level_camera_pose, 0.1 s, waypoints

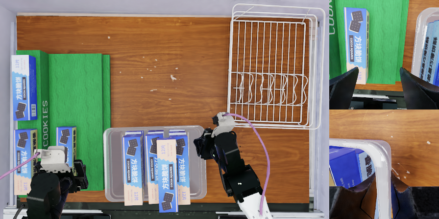R 118 870 -120, -37 81 45, 91 41 2, 17. L -277 767 -185, -4 84 55, 100 2 4, 67. Camera 971, 0 100 -2, 100 0 0
R530717220463581545591541502017 L431692204496584555600502504067

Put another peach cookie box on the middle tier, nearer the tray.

R530717220463581545591541502000 L439686202485582555599508515067
